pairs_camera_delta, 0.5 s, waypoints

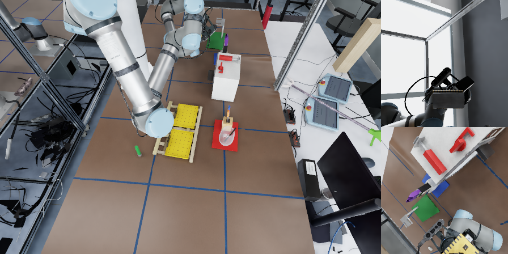R 49 -520 1051, 11 -15 98, -72 66 18, 8. L 23 -571 1167, 12 39 -91, 3 -92 -39, 74. Camera 1014, 1 -57 -82

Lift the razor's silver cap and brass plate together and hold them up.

R: position x=+1 y=-1 z=-1 rotation rx=+0.1 ry=+0.0 rz=+0.1 grip=-8 | L: position x=+23 y=+33 z=-76 rotation rx=-1.1 ry=-0.1 rz=+0.1 grip=-1
